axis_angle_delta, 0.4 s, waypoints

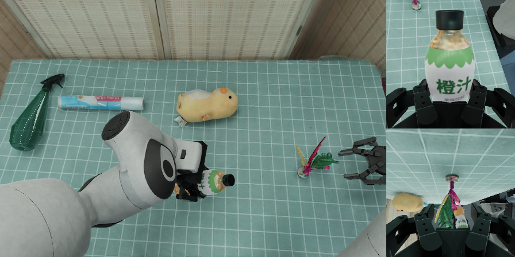R 329 -495 93, 1 91 -42, -100 2 0, 58. L 285 -70 147, -18 -50 -85, -97 23 7, 53. Camera 140 -45 880, 38 -1 -92, -4 -100 -1

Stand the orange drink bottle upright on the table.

right position: 0.0 0.0 0.0; rotation: -0.94 -0.27 -0.21 0.1; gripper: 5.8
left position: 7.3 -5.4 0.2; rotation: -0.98 0.07 0.17 26.5; gripper: 1.4
